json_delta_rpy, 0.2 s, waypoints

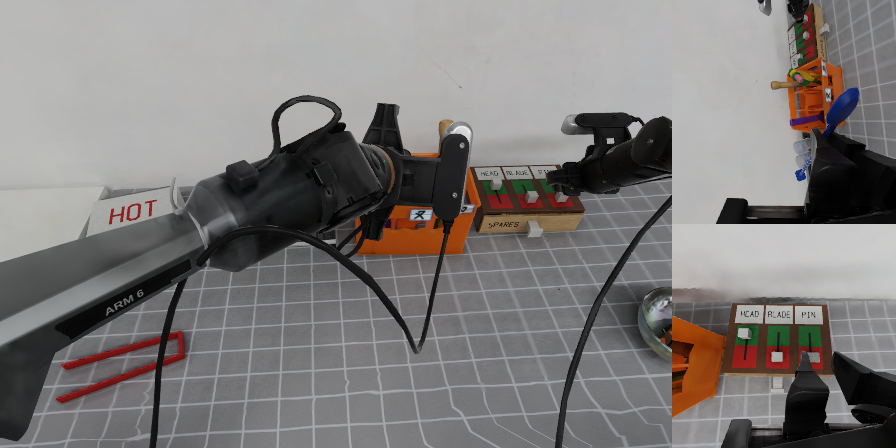R 522 -358 100, 57 0 -82, 0 -100 -1, 34. L 386 -26 257, 72 -29 -63, -61 16 -77, 6. Camera 11 35 589, 66 2 -75, 0 -100 -3

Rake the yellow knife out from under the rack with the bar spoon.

{"right": {"position": {"x": -0.1, "y": 0.0, "z": 0.0}}, "left": {"position": {"x": -21.4, "y": 11.8, "z": -26.8}, "rotation": {"roll": 10.0, "pitch": 0.1, "yaw": -6.5}, "grip": 0.00}}
